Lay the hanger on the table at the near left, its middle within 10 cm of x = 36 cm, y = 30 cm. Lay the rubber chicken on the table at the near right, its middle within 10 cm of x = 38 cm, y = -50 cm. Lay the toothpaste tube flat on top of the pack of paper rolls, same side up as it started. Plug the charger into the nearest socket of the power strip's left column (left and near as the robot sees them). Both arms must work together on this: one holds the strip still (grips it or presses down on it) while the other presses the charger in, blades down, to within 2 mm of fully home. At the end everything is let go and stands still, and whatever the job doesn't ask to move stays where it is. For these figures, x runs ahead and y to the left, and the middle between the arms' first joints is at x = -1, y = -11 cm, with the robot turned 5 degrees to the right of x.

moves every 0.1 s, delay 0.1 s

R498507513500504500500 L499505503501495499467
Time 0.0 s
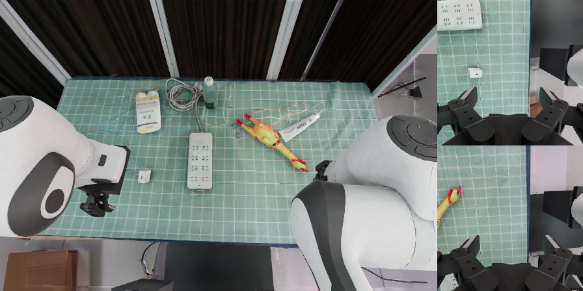C566 R555643278501600496493496400085e548556163 L434644286503600495493495400085e422556172

R496515526500507500500 L499510505502490498467
R494523537500511500500 L498516508503486496468
R494522532498509500500 L499516507503488496482
R492526536497510501500 L498519507503487496500
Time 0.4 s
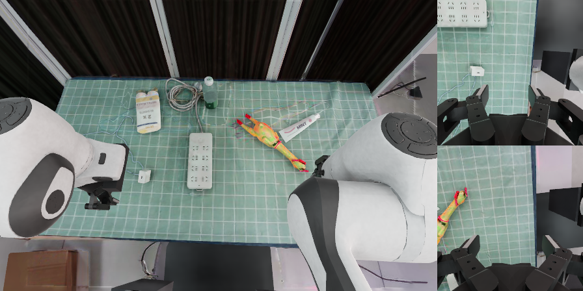C566 R555645283502600499488500401085e548554167 L433645288505600498501497400054e422556172

R492526540497511501500 L499520508503485495500
R491527546498513501500 L499522509503483495500
R493522536498510501500 L499519507502487496500
R492524537498510502500 L499519507502486496500
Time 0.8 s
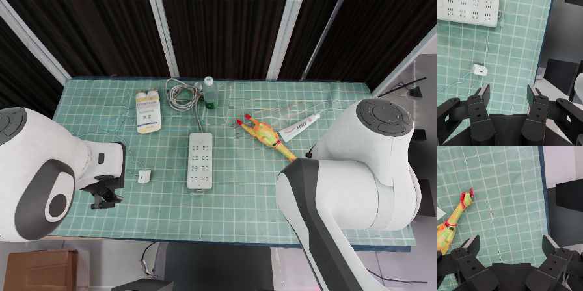C566 R553651293502600499479500402085e548550179 L433649289508600502513501401052e423556172

R492525539498512502500 L499520509502485495500
R491527544499513502500 L499522510503483495500
R492522535498510501500 L498519508502487496500
R492525537498511501500 L498520507502486496500
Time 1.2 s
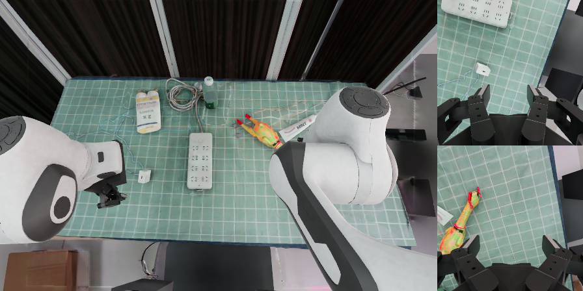C566 R552657303502600499470500405085e548549192 L433653292511599506526503404052e424556173

R492526540498512501500 L498520508502485496500
R492528545499513501500 L498521510503483496500
R494524536499510501500 L498518507502487497500
R494526538499510501500 L498519507502486496500
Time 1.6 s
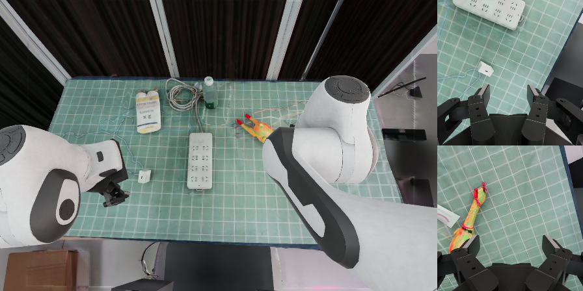C566 R550663313501600499460500408085e549549205 L432657294513599510539504408052e425555175

R494527540499511500500 L499520508503485496500
R494528544499512500500 L498522510503483496500
R495523536499509500500 L498519507502487497500
R496526538499509499500 L498520507502487497500
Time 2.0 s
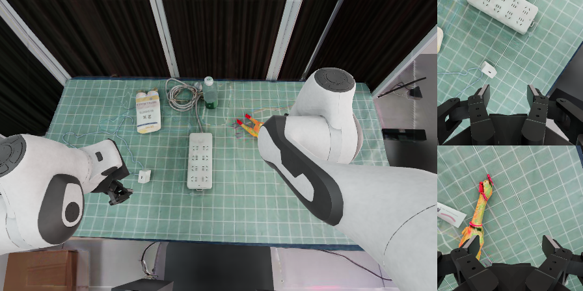C566 R548668322499600499452499413085e550551216 L432660296515598516551506414052e425554177

R496527540499511499500 L498520508502485497500
R495529545500512498500 L497522509503483497500
R496525536499509498500 L498519506502487498500
R495527538499509498500 L497520506502486497500
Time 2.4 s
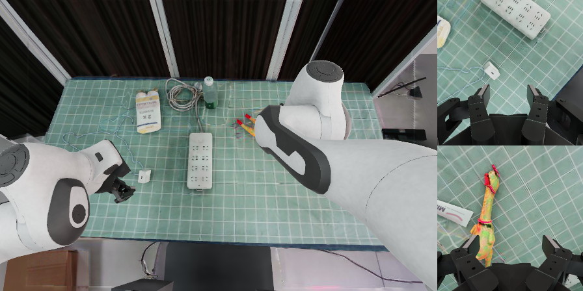C566 R547674332499600500443499418085e551554227 L431664298516596521562506422052e425553180

R494528540499510498500 L497521507502485497500
R493530545500511498500 L497522509503483497500
R494525537500509498500 L498519506501487498500
R495529538500509498500 L499521507501486497500
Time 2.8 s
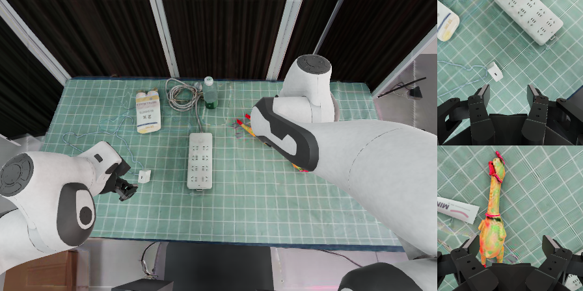C566 R545680342499600500435499424085e552559238 L431668300516595526572506431052e425552184

R497532539500510498500 L499523508502484496500
R498531538500510498500 L499523509503483496500
R499538531500507498500 L499527509503481496500
R500544523500504497500 L499530511503478495500e499493547
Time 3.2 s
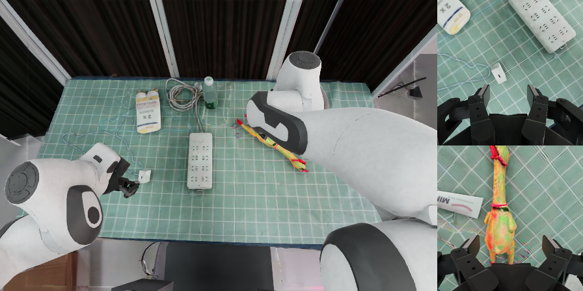C566 R543686351498600500429498430085e552565247 L430672303516594531582505443052e425550190

R501536515500502497500 L499532512504475495500
R502525509500502497500 L497535512504475495500
R502513507500501497500 L497536512503477496500
R503505506500501497500 L495535512502479497500
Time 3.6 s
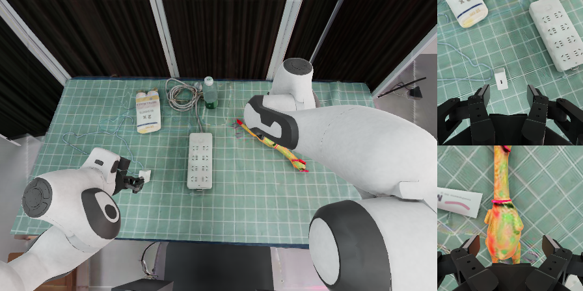C566 R542695354498600499428498431085e551571253 L430679306515590540594501465052e424549201

R503503506500501497500 L495527513501484499500e514504568
R503504504500501497500 L495524515501489502500e527506560
R503505503500501497500 L495521516501493503500e533507551
R503506502499501497500 L496521516500496503500e532507546
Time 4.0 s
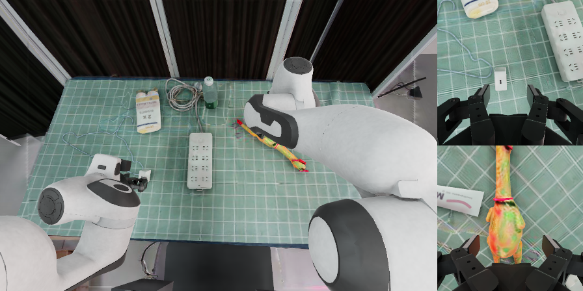C566 R542695355498600500428498431085e551571253 L430685307513589544598497478052e422549215

R503506502499501497500 L497521515500498503500e528508540
R503506502499501497500 L499521514
R503506502499501497500 L498519511
R503506502499501497500 L499517510
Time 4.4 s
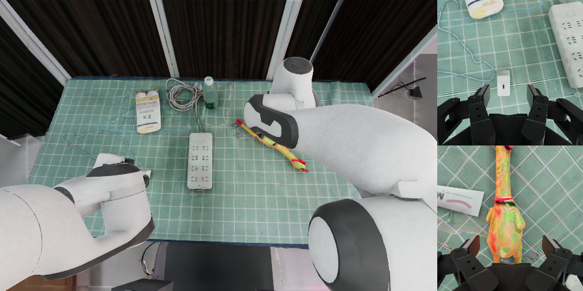C566 R542695355498600500427499431085e551571253 L429689310510589545598499480052e428550224

R502506502 L499515508
R501505502 L500512506
R500503501 L499509505
L499507503
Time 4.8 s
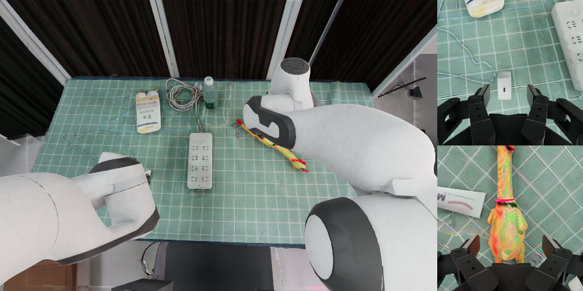C566 R543696356500600500427500432085e551572254 L429692312509589544598499481052e431551228

L499506503
R501498499 L499506502
R501498499 L499506502
R501498499 L500506502
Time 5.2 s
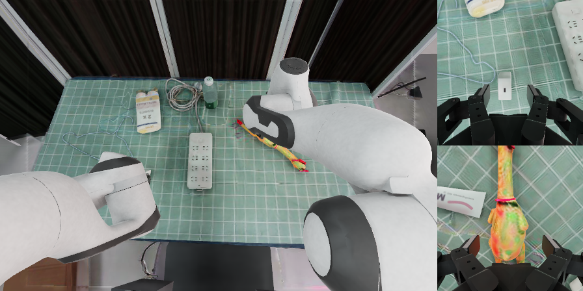C566 R543697356500600499427500432085e551572255 L429692312509589544598500481052e431551228

R500499499 L500505503
R500499498 L500505503
L499505503
L499506502
L499506502
L499506502
R498510503 L498517507
R496520509 L496528511499499500500
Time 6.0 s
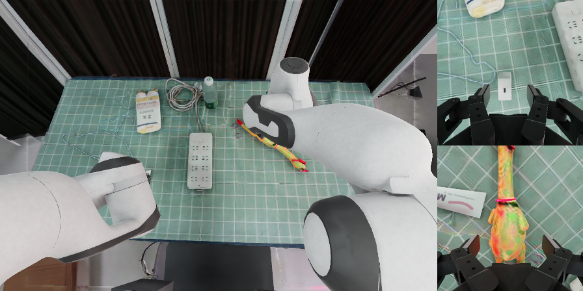C566 R543696356500600499427500432085e551573255 L429692312509589545598499481052e432552229

R496520509 L495527511
R496524510 L493530513
R498526510502499500500 L494529513
R499519509 L495523511
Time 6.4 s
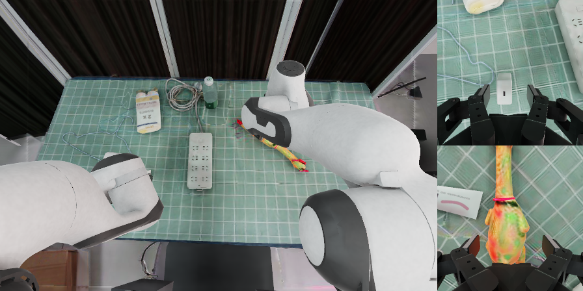C566 R542702356500600497427499432085e550575257 L429698314510589544598498481052e434554234

R499518508 L496521511
R499516507 L497519511
R500515507 L498518510
R500511507 L498515508
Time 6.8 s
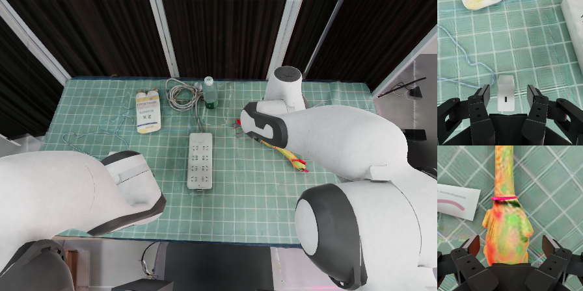C566 R542707357501600498427499431085e550578260 L429702316509589544598499481052e438556240

R500511507 L498514507
R500510507 L498513507
R499511507 L499513507
R499511506 L499514507
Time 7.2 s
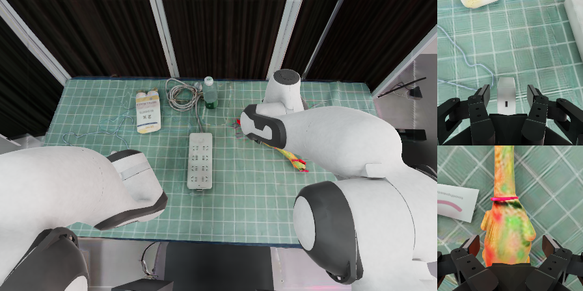C566 R542710357501600498427499431085e550580261 L429705317509590544598499481052e440558242

R499512506 L499514507
R500510506 L498513506
R500507507 L498510505
R500504507 L498508504
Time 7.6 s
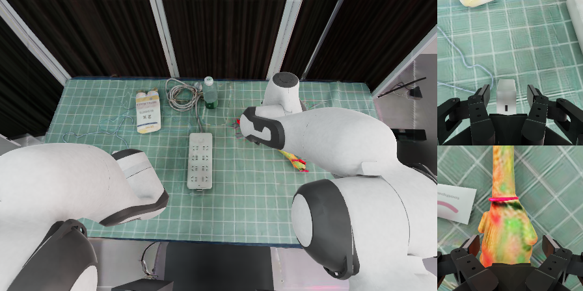C566 R542713357501600498428499431085e550581262 L429707318509590543598499481052e441559244

R499502506 L499506503
R499502506 L499506503
R499502506 L499506503
R500502506 L499506503
R500502506 L499506503
R500502505 L499506503
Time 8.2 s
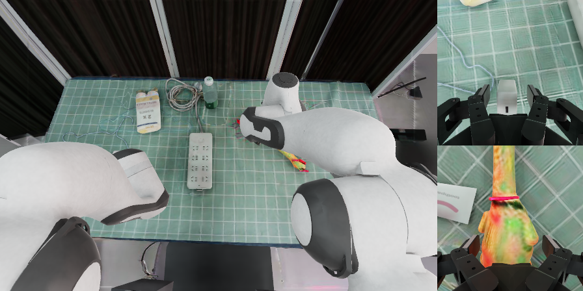C566 R542713357501600498428499431085e550582262 L429707319509590544598499482052e441560245

R500502505 L499505502
R499502505 L499504501
R499502505 L500502500
R499502505
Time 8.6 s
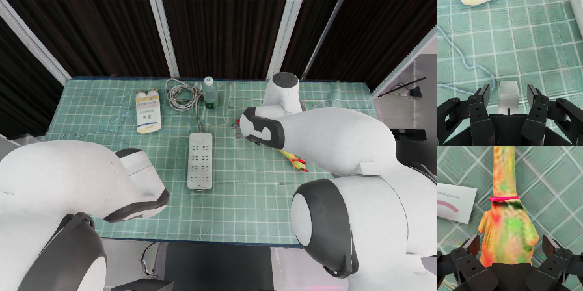C566 R542713357501600498428499431085e550582262 L428709319509590544598499482052e442561246

R500502505
R500502505
R500502504
R500502504
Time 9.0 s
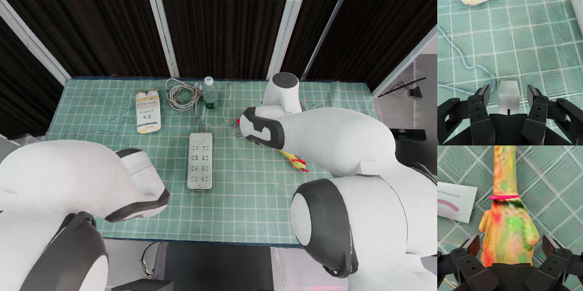C566 R542713358501600498428499431085e550582263 L428709319509590544598500482052e442561247

R500501504
R500501503
R500501502
R500501502
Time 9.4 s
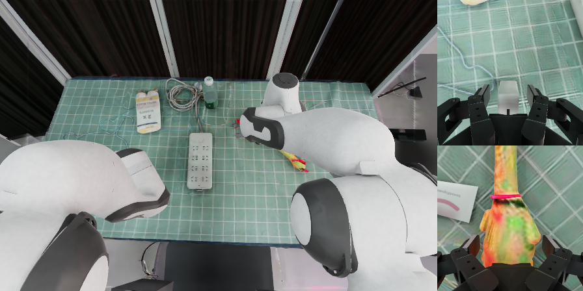C566 R542713358501600499428500431085e550582263 L429709319509590544598500482052e442561247

R500501502501500500460 L500500500500500500460
R500501502501500500460 L500500500500500500460
R500501502501500500460 L500500500500500500460
R499501501500500500460 L500500500500500500464
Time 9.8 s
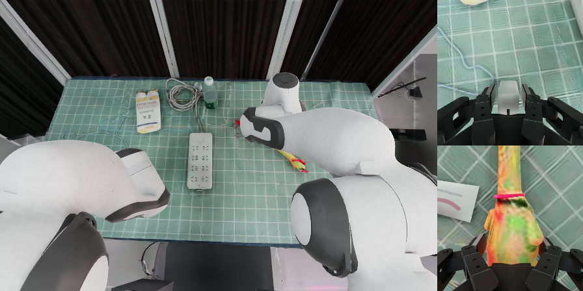C566 R542713358501600500428500431063e550582263 L429709319509590544598500482030e442561247

R499502500500500501460 L500500500500500500476
R498502500500500501460 L500500500500500500476
R498502500500500501460 L500500500500500500476
R498502500500500501460
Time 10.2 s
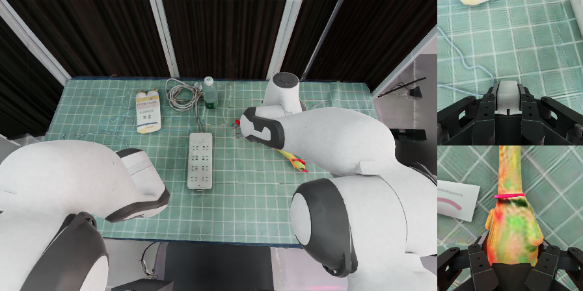C566 R542713359501600500428500431057e550582263 L429709319509590544598500482024e442561246

R498502500
R498502500
R498502500
R498502500
R499502500
R499502500
R499501500
R499501500
R499501500
R499501500
R499501500
R499501500
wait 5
R499484499 L501482500
R500466498 L502464500
R507461485500496500490 L506459498499504501490
R515459472499490500490 L511456497499507501490
R518463465499490499490 L511464494500508500490
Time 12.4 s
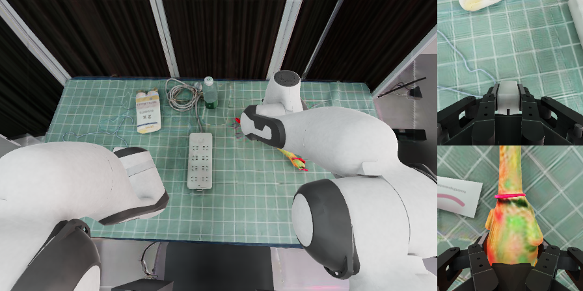C566 R542710360500600501429501430057e551580262 L429704321508590542598501479024e441559244

R523471453498489499490 L510473490499510501490
R525477446498487499490 L508481488498512502490
R526481442499485499490 L508485488497514504490
R520483452500489499490 L506487490498510503490
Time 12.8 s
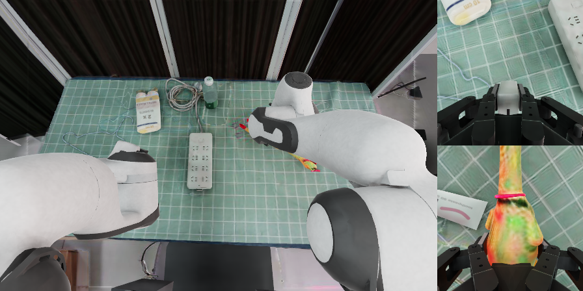C566 R548706351500600500437499422057e553574256 L433699320511591539595503468024e438556238

R520482452500489499490 L508487490498510503490
R521482451501488499490 L509487491498512503490
R524482447501485499490 L511486491498513503490
R519482455501489499490 L510487491499510502490
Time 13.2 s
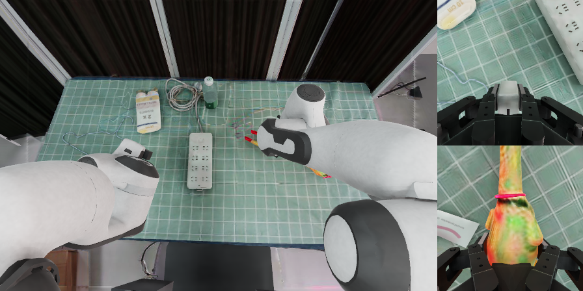C566 R554706341499600499447499415057e556569251 L434699319511593534590505456024e437555237

R521482452501489499490 L513487490499511501490
R521482451501488499490 L516488490499513501490
R523483447501485499490 L518488490498514502490
R518483455501489499490 L514488491499510501490
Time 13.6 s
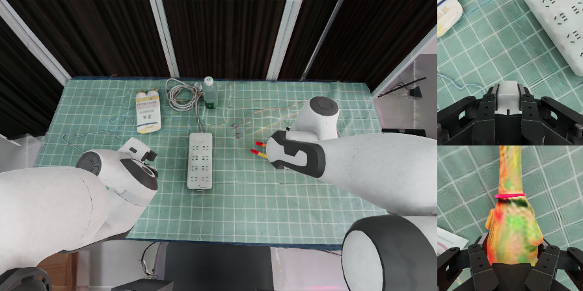C566 R560706331499600499458499409057e558565245 L437698319512595530583508445024e436554235

R518483453501489498490 L514488491498510501490
R519483452501488499490 L514488490498512501490
R521484447501486499490 L516488490497514502490
R517484455501489499490 L513488490499510501490
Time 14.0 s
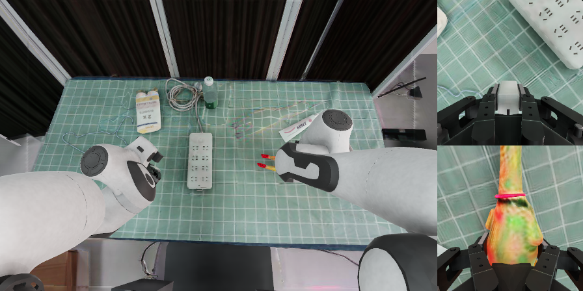C566 R566706321499600499469499405057e560561240 L440698318512596526575509434024e435553233

R518485454501488499490 L514487490498511501490
R518486452501486499490 L516488489498514502490
R518488452501486499490 L516488490498514502490
R515496457501490498490 L519487490497517503490
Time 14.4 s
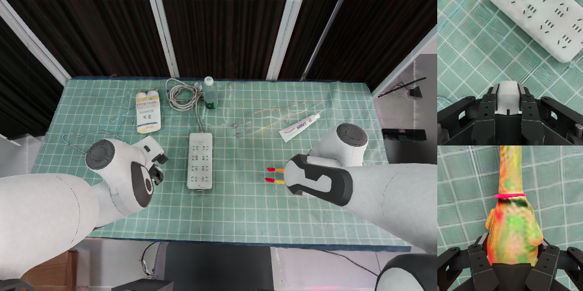C566 R572706311499600499482499402057e561558234 L443697317511597521565509424024e434553232

R511503464501494498490 L521487489496520504490
R505509474501496498490 L523487490496522504490
R502514481500497498490 L524486492496522504490
R502515487 L524486494496523505490
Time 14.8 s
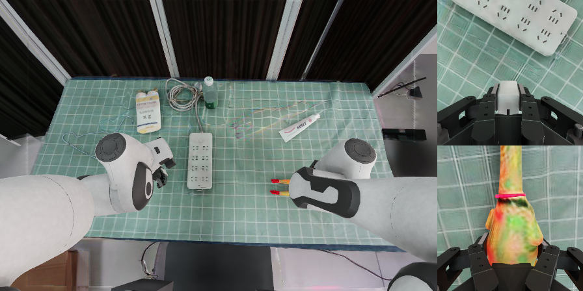C566 R575708304499600500487500401056e562558233 L448697314510599514547507412024e433552231

R503516490 L523487494496524506490
R504511492 L521487495496524506490
R504506493 L518488495497522505490
R504501493 L516489496498519504490
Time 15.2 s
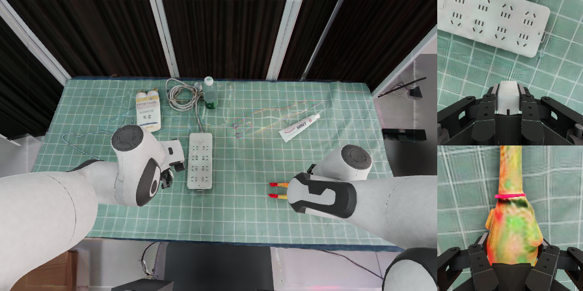C566 R575713302499600500487500401056e563559235 L454695313506600506526504403024e434552230

R504500493 L511490497499513503490
R504500493 L509491497499511503490
R504500493 L509491498499511503490
R504500493 L510492498499513504490
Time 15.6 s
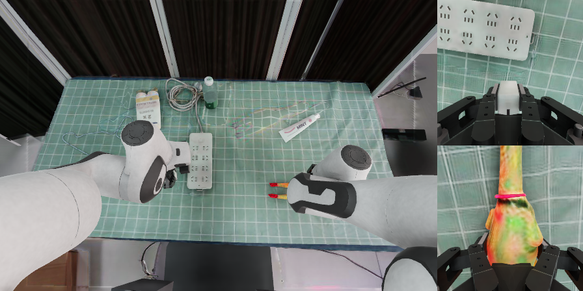C566 R575713302499600501488500401056e563559235 L457694312504600502513502401024e434552230

R504500493 L511492498499513504490
R503500493 L510493499499511503490
R503500493 L507494499500507502490
R502500493 L503495500501504502490
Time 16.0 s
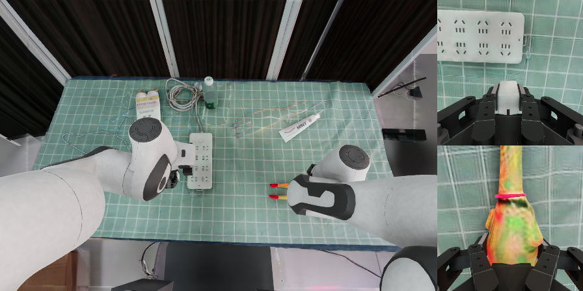C566 R575713302500600500490500401056e563559236 L460693311502600500502500400024e435552230

R502500494 L501495501501503502490
R502500494 L501495500501502502490
R501499494 L501495500
R501499494 L501495501
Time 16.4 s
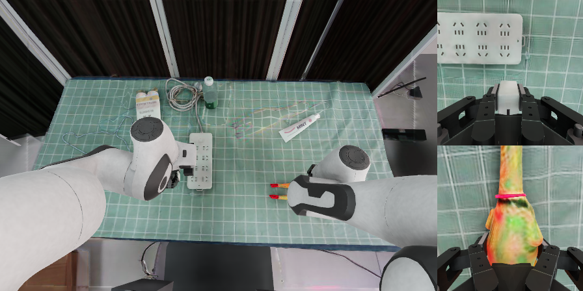C566 R576713302501600500489500401056e563559236 L460693311502600500501500400024e435552229

R501499494 L501495501
R501499494 L501495501
R501499494 L501495501
R500499495 L501496501
R500499495 L501496500
R500499495 L501496499
R500499495 L501497499
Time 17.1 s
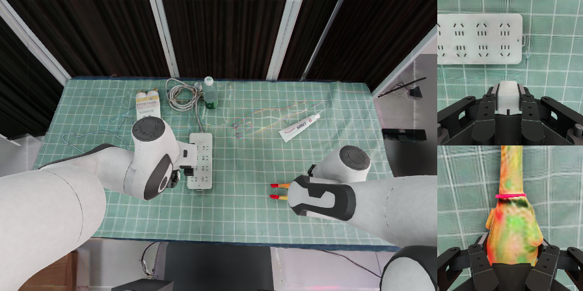C566 R576713302501600500489500401056e563559236 L460693311501600500499500400024e435552229

R500499495 L500497499
R500499495 L501497499
R500499495 L501497499
R500499495 L500497499
R500499495 L500497499
R500499495 L500497499
R500499495 L500497499
R500496495500501500529 L500497499
R500493495500501500529 L501497499
R499480495500501501529 L501497499
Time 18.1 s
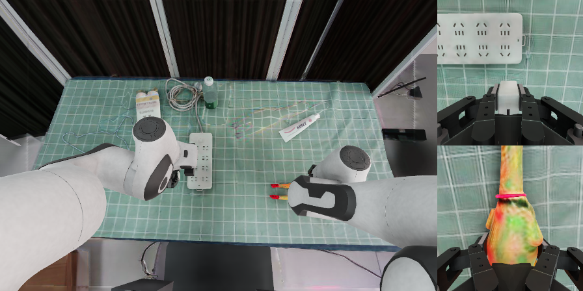C566 R576713302501600500489500401060e563559235 L460693311500600500499500400024e435552229

R499465497500500501522 L500497499
R494450504500499501509 L499497499
R487439509 L499497500
R484445511502498502500 L499497499
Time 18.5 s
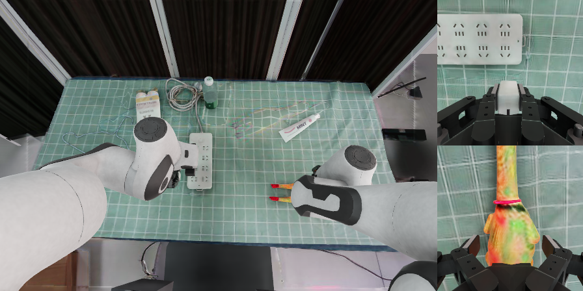C566 R578708299501600498487498401085e561557231 L461693311500600500499500400024e435552229

R471459516503497506500 L499497499
R460474520502496510500 L500498499
R452485523501495513500 L500498499
R447491527501495513500 L500499499
